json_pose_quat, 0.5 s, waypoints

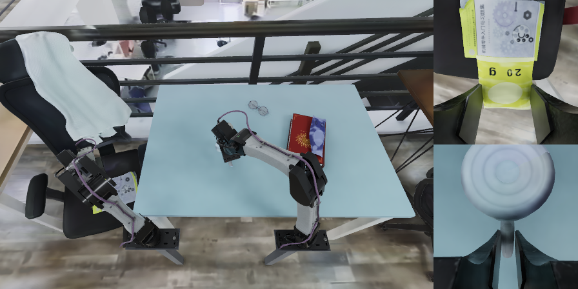R 318 -9 106, 44 13 -89, 32 -95 2, 16. L 268 605 1, 46 20 -86, 36 -93 -2, 56. Camera -181 30 974, 55 1 -84, 1 -100 -1
{"right": {"position": [0.318, -0.009, 0.106], "rotation": [0.031, -0.958, -0.159, -0.236], "gripper": 0.016}, "left": {"position": [0.268, 0.605, 0.001], "rotation": [0.059, -0.949, -0.176, -0.255], "gripper": 0.056}}

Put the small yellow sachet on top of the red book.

{"right": {"position": [0.326, -0.058, 0.129], "rotation": [0.029, -0.961, -0.113, -0.251], "gripper": 0.000}, "left": {"position": [0.262, 0.549, 0.056], "rotation": [0.048, -0.947, -0.204, -0.242], "gripper": 0.015}}
